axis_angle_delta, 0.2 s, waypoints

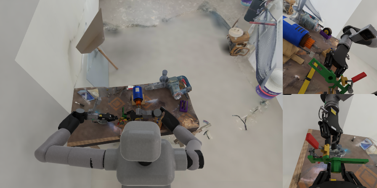R 362 154 163, 0 98 -21, 98 4 17, 22. L 343 225 181, 11 -89 -44, -80 -34 49, 20. Camera -120 -3 1292, 52 3 -85, 1 -100 -3

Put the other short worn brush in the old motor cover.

right position: 0.0 0.0 0.0; rotation: 0.64 0.76 0.13 0.1; gripper: 0.0
left position: 0.1 -0.3 -0.4; rotation: 0.34 0.13 0.93 0.3; gripper: 2.0
